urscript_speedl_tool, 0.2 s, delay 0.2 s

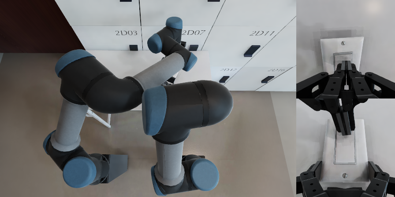R 99 930 410, 28 76 58, 90 0 -43, 68. L 124 894 465, 5 93 -37, 89 -20 -40, 1. Camera 960, -1 95 32, 100 1 0

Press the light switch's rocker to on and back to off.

speedl(in_tool([0.000, 0.000, 0.000, 0.00, 0.00, 0.00]), a=5) # right
rq_move(172) # right
speedl(in_tool([0.002, -0.002, 0.008, 0.00, 0.00, 0.00]), a=5) # left
rq_move(254) # left
